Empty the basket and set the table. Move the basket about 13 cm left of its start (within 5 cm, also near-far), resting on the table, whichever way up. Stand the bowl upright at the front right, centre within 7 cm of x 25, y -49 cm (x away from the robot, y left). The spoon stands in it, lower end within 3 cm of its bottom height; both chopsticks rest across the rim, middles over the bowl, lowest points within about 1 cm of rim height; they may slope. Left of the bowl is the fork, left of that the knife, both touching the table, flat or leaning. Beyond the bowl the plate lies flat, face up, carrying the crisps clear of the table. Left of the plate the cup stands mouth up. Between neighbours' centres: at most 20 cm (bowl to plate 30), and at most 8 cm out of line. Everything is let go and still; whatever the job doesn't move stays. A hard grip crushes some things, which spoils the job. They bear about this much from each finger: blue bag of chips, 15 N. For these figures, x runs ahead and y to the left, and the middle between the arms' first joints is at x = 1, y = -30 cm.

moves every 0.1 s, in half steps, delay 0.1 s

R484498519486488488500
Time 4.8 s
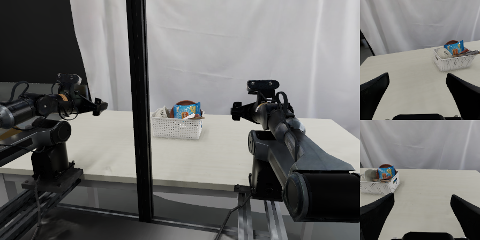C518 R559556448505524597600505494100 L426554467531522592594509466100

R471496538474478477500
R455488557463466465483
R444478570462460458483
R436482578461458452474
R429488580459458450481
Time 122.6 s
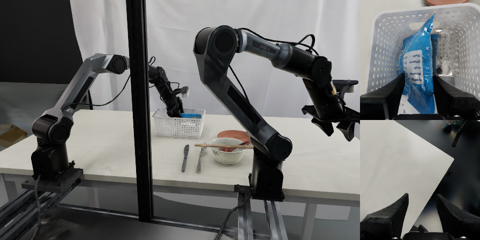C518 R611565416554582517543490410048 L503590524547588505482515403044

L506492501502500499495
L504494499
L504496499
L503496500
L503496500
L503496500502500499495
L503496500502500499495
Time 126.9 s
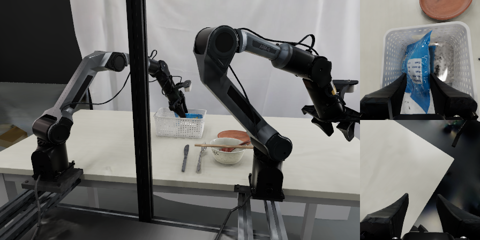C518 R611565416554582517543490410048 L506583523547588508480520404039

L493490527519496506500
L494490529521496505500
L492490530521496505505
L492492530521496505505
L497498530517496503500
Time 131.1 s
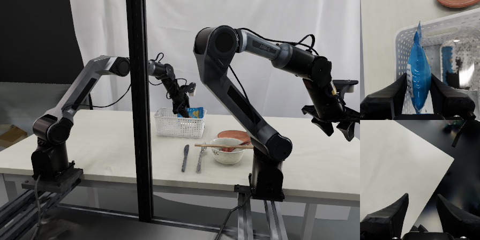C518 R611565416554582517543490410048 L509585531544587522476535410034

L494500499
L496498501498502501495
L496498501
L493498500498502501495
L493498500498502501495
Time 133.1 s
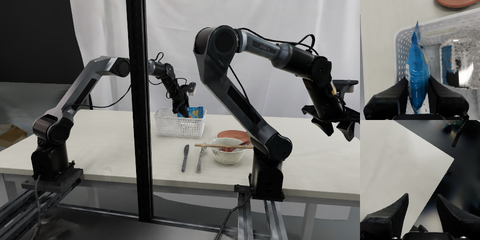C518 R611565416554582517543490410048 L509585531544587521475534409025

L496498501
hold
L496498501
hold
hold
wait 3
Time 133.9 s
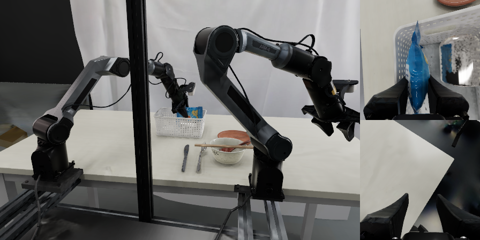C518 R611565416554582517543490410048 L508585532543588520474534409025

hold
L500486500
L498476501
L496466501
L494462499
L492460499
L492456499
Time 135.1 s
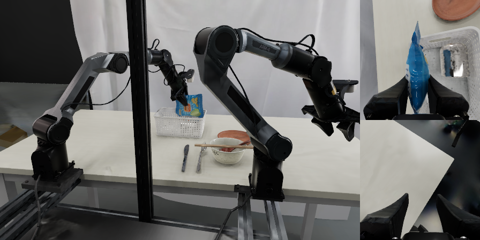C518 R611565416554582517543490410048 L508569531546586521474535410025

L494464499
L496490501
L494500502
L494498502
L496500501
L496500501
L497500502
L497500502
L496498501
L497500502
L497500502
L497498502
L520492486508498501500
L545486470517498503500
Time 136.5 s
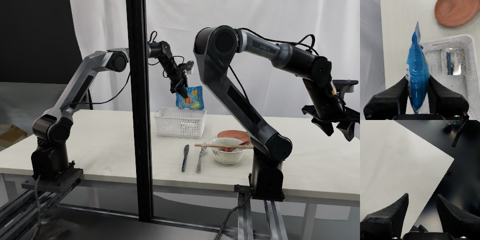C518 R611565416554582517543490410048 L508562531547585523475537411025

L547484469518500502500
L564486459524502503500
L566492458527502503500
L566496458530500503500
L569502455531504502500
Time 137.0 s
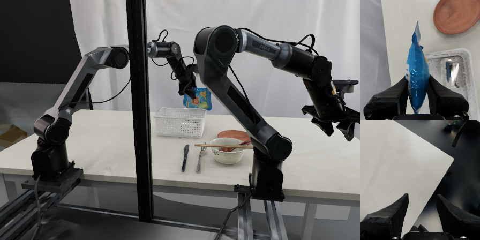C518 R611565416554582517543490410048 L518561524544583533472548417025

L571504452533506501500
L563506457532506499500
L563508455533508498500
L563510455533510498500
L559510458530510498500
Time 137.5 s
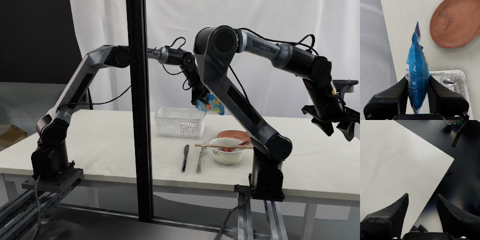C518 R611565416554582517543490410048 L531565514544577547466562430025

L562514456530512498500
L562524453530516498500
L557528456528516497500
L559540452526520499500
L561544451527522500500
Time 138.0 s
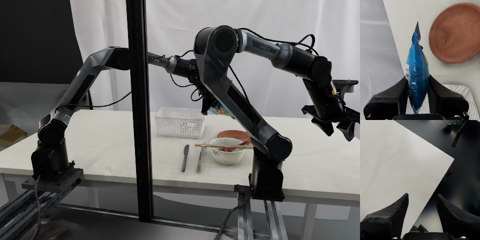C518 R611565416554582517543490410048 L541567506549567556461574445025

L555540456523520501500
L549544458520522500500
L542546465518520502500
L535546470516520501500
L527540473513516501500
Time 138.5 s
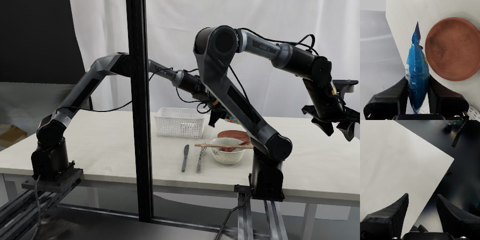C518 R611565416554582517543490410048 L551576499556557560454582465025

L519536479507512500500
L513532483503508500500
L510530486
L507530485
L507530485
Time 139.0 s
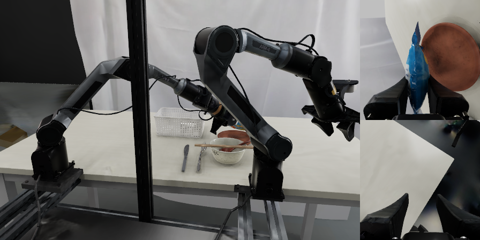C518 R611565416554582517543490410048 L553581498559554560453583471025

L507528485
L507530485
L504526485
L504520485
L504516485
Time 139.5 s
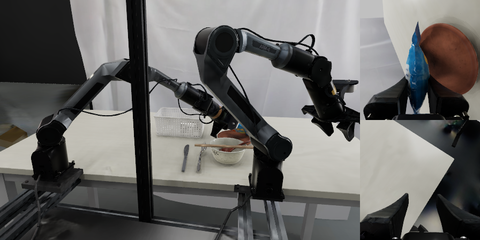C518 R611565416554582517543490410048 L554584498559554560453583471025

L504516485
L504516485
L504516485
L502514486
L503512488
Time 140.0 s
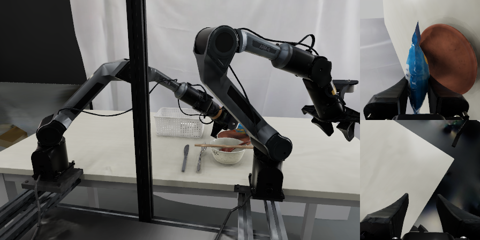C518 R611565416554582517543490410048 L554584497559554560453583471025

L502512489
L502512489
L503512490
L503512490
L503510490
L503512490
L503512490
L503512490
L503510490
L503512490
L499506496501504502519
L497500502500504503519
L497500502498502501510
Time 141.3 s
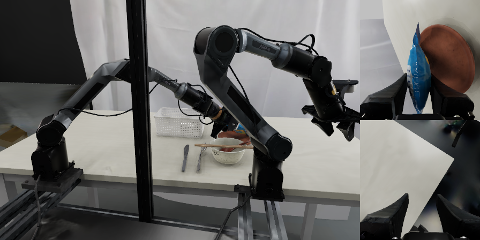C518 R611565416554582517543490410048 L554585497560554559452583472038

L498498504
L480480485
L459464468
L444446476494488492500
L442432488490478485500
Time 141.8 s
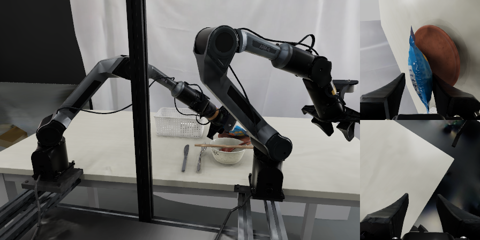C518 R611565416554582517543490410048 L550585494559557557451582470043

L433428531481458477500
L419432565475444471500
L408440588468434469500
L394446606467430467500
L387454603467428467500
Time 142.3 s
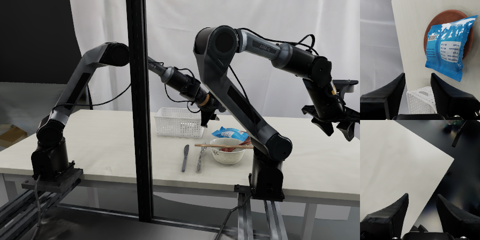C518 R611565416554582517543490410048 L537573500550557565475581448043

L387456596467430467500
L387460583467430467500
L387464576467432467500
L388472563466432466500
L389478555466434466500
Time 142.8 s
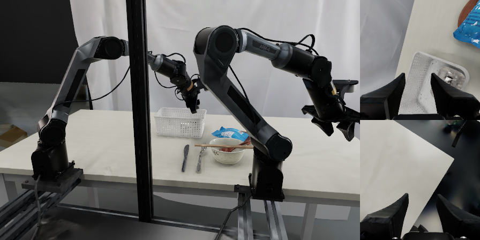C518 R611565416554582517543490410048 L514567518529565570521567429043

L393486543464434464500
L397490535463436465500
L403494523460436465500
L407498515460438465500
L415502505460438465500
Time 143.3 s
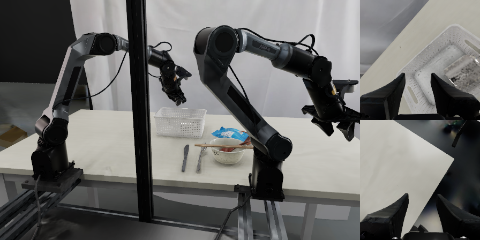C518 R611565416554582517543490410048 L495567526514577563561543434043

L421506500458440466500
L429508494457440464500
L434510491456442463500
L446516490457444464500
L456520490457448464500
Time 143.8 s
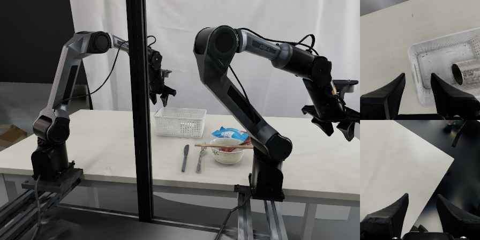C518 R611565416554582517543490410048 L477572526510591540592507463043

L478512494471466477500
L492506496483482487500
L499502498494494495500
hold
hold
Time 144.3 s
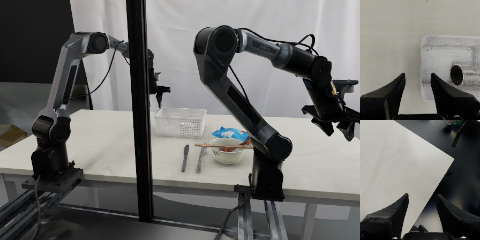C518 R611565416554582517543490410048 L472574525514595529598491481043

hold
hold
hold
hold
hold
